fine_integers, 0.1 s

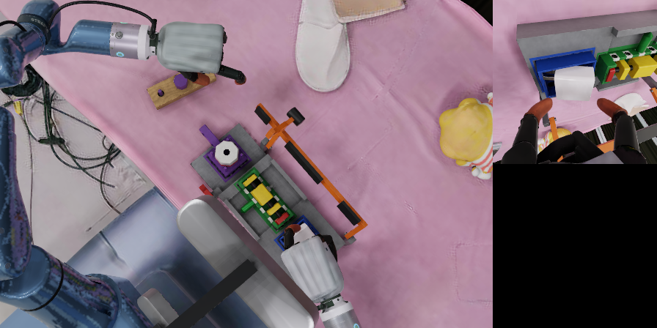R 341 -52 96, 56 24 -79, 1 95 30, 60, tips 29 91 127, 23 142 141, 4 69 73, -14 77 68, -33 79 67. L 409 262 210, 19 -45 -88, 57 -67 47, 54, tips -17 86 128, -3 132 151, 7 71 81, 25 77 72, 45 80 77. Camera 223 -9 1374, 10 11 -99, 74 -67 0
34138,-5173,9627,1334,25271,3809,6030,2886,9125,12741,2261,14199,14068,361,6913,7340,-1359,7726,6759,-3251,7940,6732,40934,26217,20977,24917,8657,403,5376,-1660,8570,12775,-315,13236,15138,705,7129,8065,2474,7683,7155,4503,7960,7703

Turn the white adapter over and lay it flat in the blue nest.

34314,-4965,8815,1320,25272,3788,6745,2886,9143,12727,2261,14174,14068,361,6913,7340,-1359,7729,6746,-3251,7940,6729,40920,26216,20980,24912,8660,401,6070,-1660,8591,12754,-313,13198,15133,704,7130,8061,2474,7683,7155,4506,7960,7717
